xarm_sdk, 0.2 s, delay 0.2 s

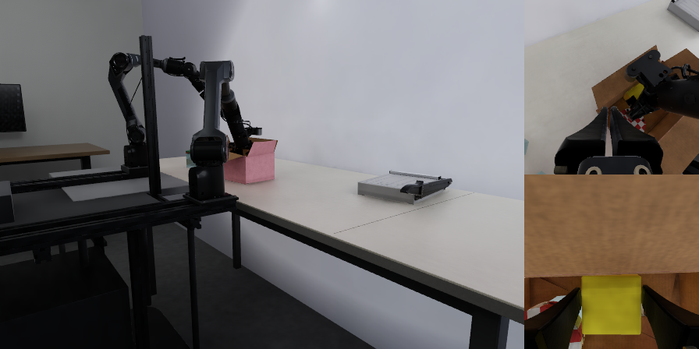R 328 -2 58, 34 4 -94, 12 -99 0, 72. L 307 122 242, 54 -33 -77, -53 -85 -1, 3. Camera -471 -1174 271, 58 79 -18, 80 -60 -1
right.set_servo_cartesian([328.2, -1.8, 57.7, 179.9, -20.1, 6.7])
right.set_gripper_position(612)
left.set_servo_cartesian([306.8, 122.1, 241.5, -179.3, -39.3, -32.5])
left.set_gripper_position(29)

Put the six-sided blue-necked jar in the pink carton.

right.set_servo_cartesian([321.0, -6.8, 89.3, 179.7, -19.9, 7.1])
right.set_gripper_position(613)
left.set_servo_cartesian([316.7, 172.2, 224.3, -175.3, -34.1, -36.1])
left.set_gripper_position(151)
